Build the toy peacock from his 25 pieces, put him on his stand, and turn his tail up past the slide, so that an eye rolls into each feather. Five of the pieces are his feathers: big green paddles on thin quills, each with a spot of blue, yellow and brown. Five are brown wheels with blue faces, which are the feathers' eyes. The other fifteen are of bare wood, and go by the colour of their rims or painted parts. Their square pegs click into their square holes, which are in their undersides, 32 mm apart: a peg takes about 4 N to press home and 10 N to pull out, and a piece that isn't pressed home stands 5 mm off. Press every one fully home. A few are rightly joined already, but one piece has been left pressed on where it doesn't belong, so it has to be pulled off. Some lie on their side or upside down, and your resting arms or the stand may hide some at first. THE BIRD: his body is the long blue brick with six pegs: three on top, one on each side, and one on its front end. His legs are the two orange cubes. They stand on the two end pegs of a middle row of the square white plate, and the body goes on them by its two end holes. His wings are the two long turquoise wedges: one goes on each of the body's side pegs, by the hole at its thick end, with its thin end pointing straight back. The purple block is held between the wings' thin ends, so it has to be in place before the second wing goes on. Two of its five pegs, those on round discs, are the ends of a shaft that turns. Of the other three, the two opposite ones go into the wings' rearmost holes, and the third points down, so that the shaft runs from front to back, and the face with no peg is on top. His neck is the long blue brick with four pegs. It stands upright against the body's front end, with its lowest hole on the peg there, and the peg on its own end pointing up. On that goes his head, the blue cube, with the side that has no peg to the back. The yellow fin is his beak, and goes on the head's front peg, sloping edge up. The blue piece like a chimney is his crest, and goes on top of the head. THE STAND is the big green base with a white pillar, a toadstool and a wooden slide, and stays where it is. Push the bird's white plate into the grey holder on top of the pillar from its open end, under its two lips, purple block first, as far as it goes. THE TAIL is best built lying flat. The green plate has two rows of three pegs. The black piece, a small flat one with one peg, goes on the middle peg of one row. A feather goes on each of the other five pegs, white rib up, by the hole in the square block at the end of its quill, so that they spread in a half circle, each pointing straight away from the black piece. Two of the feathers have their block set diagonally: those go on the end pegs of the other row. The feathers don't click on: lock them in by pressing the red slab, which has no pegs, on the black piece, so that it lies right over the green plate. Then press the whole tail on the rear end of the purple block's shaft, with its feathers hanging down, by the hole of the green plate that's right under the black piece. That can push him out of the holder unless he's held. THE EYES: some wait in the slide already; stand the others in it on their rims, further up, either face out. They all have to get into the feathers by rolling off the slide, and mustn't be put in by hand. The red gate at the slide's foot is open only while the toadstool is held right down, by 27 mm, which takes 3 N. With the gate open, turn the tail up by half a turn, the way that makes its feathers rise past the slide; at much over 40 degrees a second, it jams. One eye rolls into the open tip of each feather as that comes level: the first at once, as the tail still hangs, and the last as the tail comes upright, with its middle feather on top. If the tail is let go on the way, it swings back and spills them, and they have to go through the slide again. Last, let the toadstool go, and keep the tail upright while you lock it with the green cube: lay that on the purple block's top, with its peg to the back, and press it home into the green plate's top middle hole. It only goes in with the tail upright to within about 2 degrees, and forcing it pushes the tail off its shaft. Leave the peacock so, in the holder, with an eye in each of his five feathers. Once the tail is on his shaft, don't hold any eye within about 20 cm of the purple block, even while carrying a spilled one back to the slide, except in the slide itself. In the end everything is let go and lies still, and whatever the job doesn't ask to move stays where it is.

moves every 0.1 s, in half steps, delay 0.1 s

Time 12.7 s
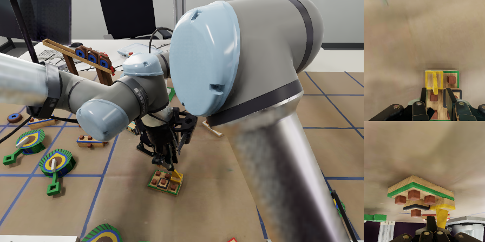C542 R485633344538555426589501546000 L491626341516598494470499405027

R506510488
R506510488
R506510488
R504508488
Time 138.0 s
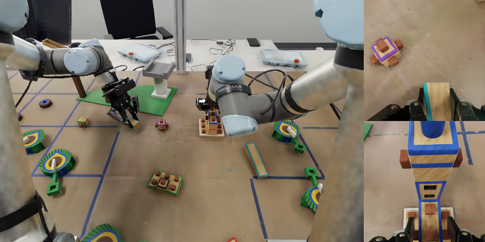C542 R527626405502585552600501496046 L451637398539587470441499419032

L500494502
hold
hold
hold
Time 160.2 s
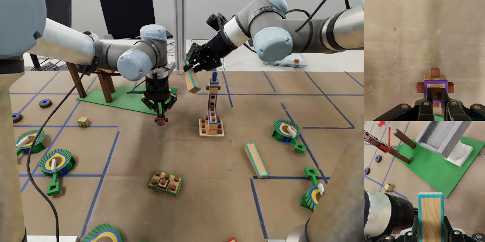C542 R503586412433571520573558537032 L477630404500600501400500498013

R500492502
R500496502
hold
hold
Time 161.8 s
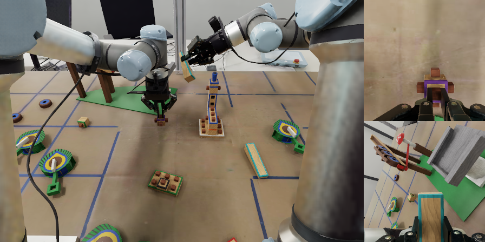C542 R499588432415553505551578538032 L477630404500600500400500498013

hold
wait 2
L508486516504498492490
L525450560516494472490
L541392616531492448490
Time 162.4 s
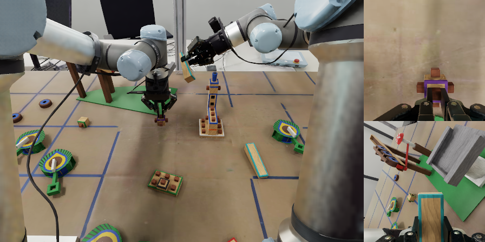C542 R499588432415553505551578537032 L478629406504600502400504497013

L552324669551492423490
L542342648545494433490
L534298658553496427490
L522284644555500433490
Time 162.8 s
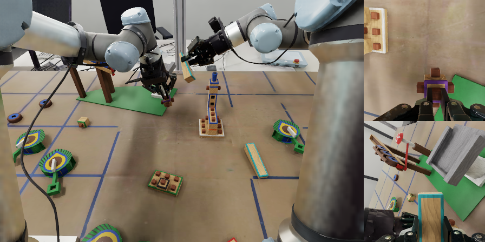C542 R499588432415553505551578537032 L484613422528594519404529496013

L513324610543502448490
L505348586538504460490
L503400552526504474490
L500438530516502486490
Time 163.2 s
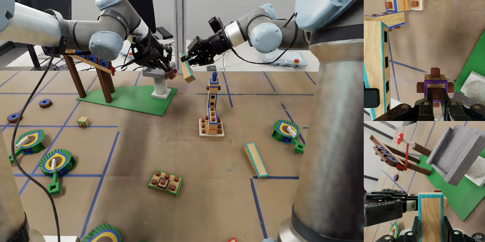C542 R499588432415553505551578537032 L485591436548580535413550505013

L500466516510502492490
L500482508506500496490
L500490504
L500494502
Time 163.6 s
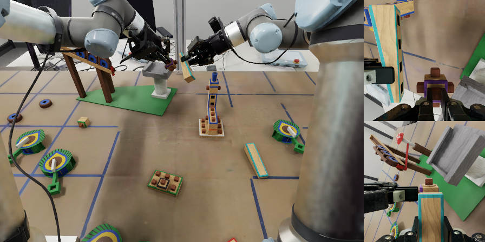C542 R499588432415553505551578537032 L485588437550578537415552507013

hold
hold
hold
hold
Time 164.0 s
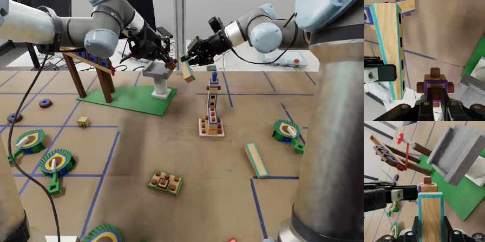C542 R499588432415553505551578537032 L485587437551578538415552507013

hold
L504500500
L508498498
L512498498
L514496498
L512496498500498500490
L512496498
L512496500
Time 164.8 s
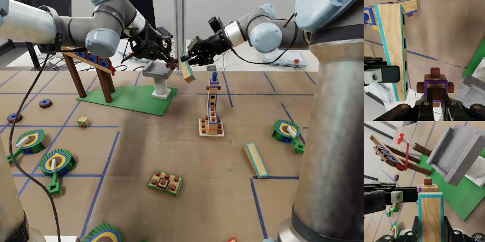C542 R499588432415553505551578537032 L487587437550578538415552506013

L512494500
L512494500
L510494500
L510496500
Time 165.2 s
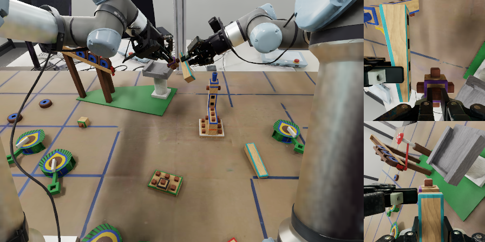C542 R499588432415553505551578537032 L488586437550578538415552506013

L508496500
L508496500
L506498502
L504498502
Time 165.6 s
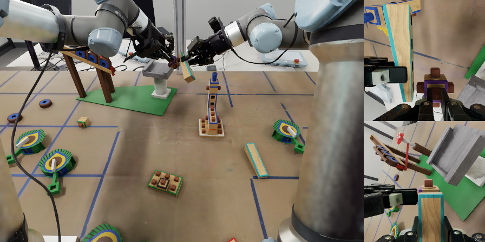C542 R499588432415553505551578537032 L489586437550577538415552506013

hold
hold
hold
hold
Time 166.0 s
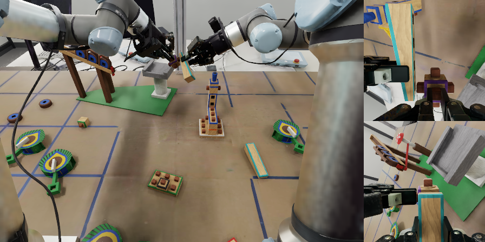C542 R499588432415553505551578538032 L489586437550578538415552506013

L504502500
L506498498
L508496498
L510494498
L508496500
L504496500
hold
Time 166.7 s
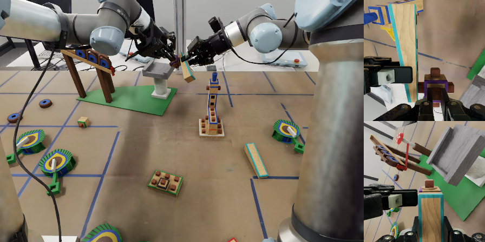C542 R499588432415553505551578538032 L490585437550578538415552506013

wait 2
L502498500
L504496500
L506496500
L508496500
L508496498
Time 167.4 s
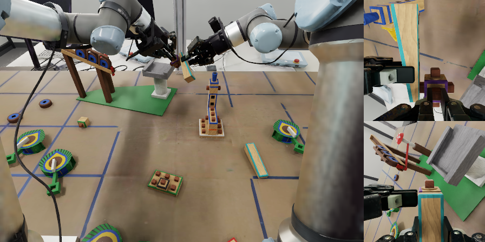C542 R499588432415553505551578538032 L491585437550578538415552506013

L508496498
L508496498
L508496498
L508496498
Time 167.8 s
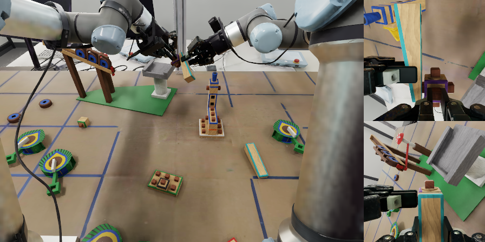C542 R499588432415553505551578537032 L492584437550578538415552506013

L508496498
L508496498
L508496500
L510496498
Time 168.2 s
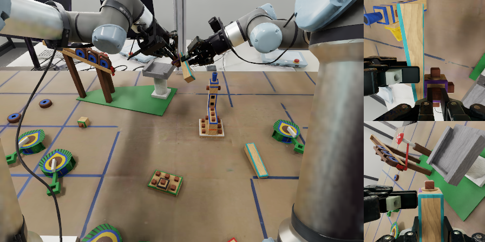C542 R499588432415553505551578537032 L492584437550578538415552506013

L510496498
L508496498
L508496498
L508496498
L508496498
L508496498
L508496498
L508496498
L508496498
L506496498
L506496498
L506496498
L506496498
L506496498
L506498498
L504498498
L502500498
L500500498
L498502498
L496502498
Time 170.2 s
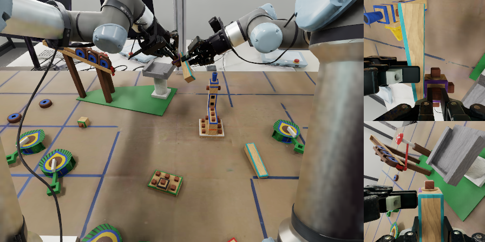C542 R499588432415553505551578537032 L492584437550578538415552505013

L496502498
L496502498
L496502498
hold
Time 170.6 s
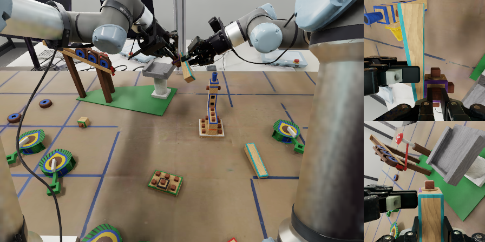C542 R498588432415553505551578538032 L492584437550577538415552506013

hold
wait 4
R502500500500500500514
R502500500500500500511
R502500500500500500511
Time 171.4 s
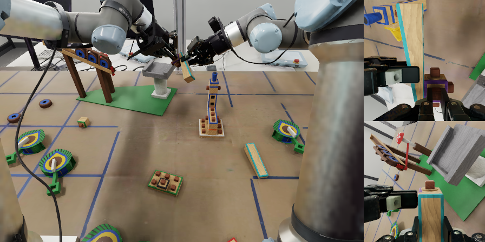C542 R498588432415553505551578537033 L492584436550577538415552506013

R502500500500500500511
R502500500500500500508
hold
hold
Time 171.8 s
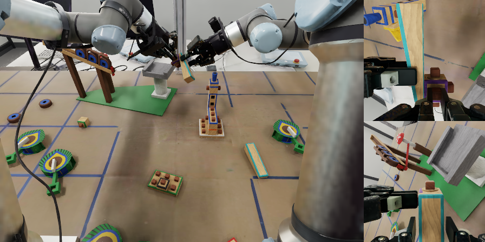C542 R499588432415553505551578537042 L492584437550578538415552506013

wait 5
R500504492
R502508484
R502508480
R504510478
R504510478502502500500
R504508478
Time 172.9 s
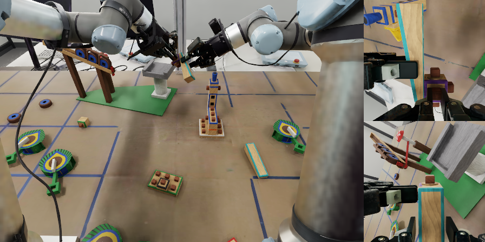C542 R499589430415553505551578537042 L492584437550578538415552506013

R504508480
R504508480
R504506482
R504506484
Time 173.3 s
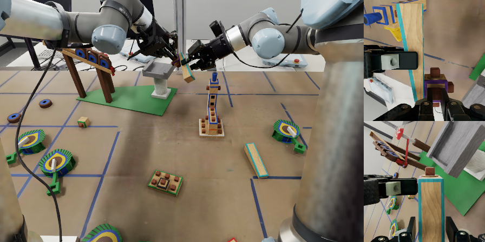C542 R499590427415553506551577538042 L492584437550578538415552506013

R502506486
R502506488
R502506488
R502504490
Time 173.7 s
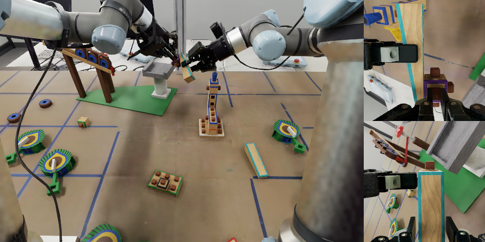C542 R500591425415553506551577538042 L492584437550578538415552506013

R502504492
R502502492
R502502494
R502502494
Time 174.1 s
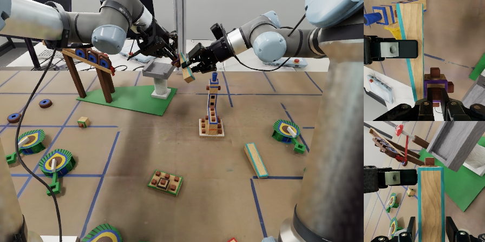C542 R500591424415553506551577538042 L492584437550578538415552506013

R502504494
R502504492
R502504492
R502502492
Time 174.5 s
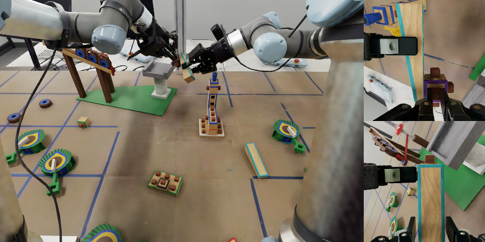C542 R500591423415553506551577538042 L492584436550578538415552506013

R502502492
R502502494
R502502494
R502502496502500500460
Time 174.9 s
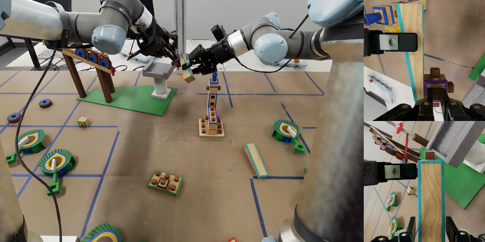C542 R500592422415553506551577538042 L492584436550578538415552506013

R500502496502500500460
R500502498502500500460
hold
R500500500500500500468
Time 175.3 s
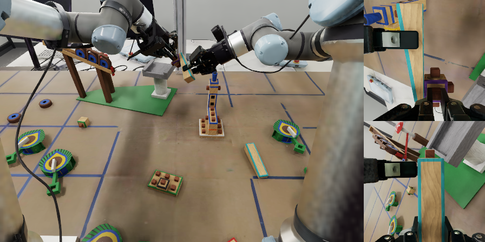C542 R500592422415553507551577538032 L492584436550578538415552506013

R500500500500500500468
R500500500500500500468
hold
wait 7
L500500500500500502514
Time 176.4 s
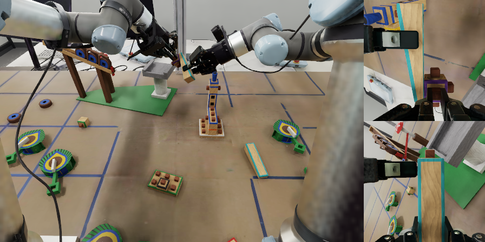C542 R500592422415553507551577538032 L492584436550578538415552506013

L500500500500500502514
L500500500500500502514
L500500500500500502514
L500500500500500500513
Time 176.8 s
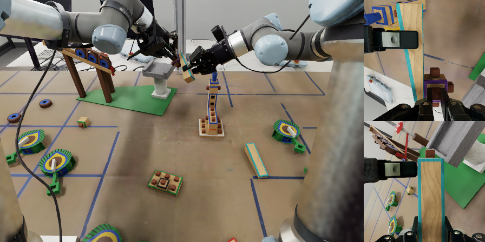C542 R500592422415553507551577538032 L492584437549578538414551506027

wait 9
L496494498
L492488494
L490480490
L486476488
